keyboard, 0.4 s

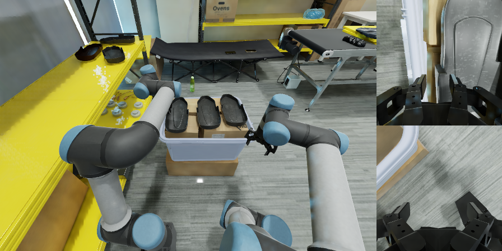R 330 632 445, -2 100 -1, 75 1 -66, 85. L -155 646 752, 22 97 -2, 97 -22 -4, 36. Camera 1240, -1 72 69, 100 2 0

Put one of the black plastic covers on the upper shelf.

L> f2 x36
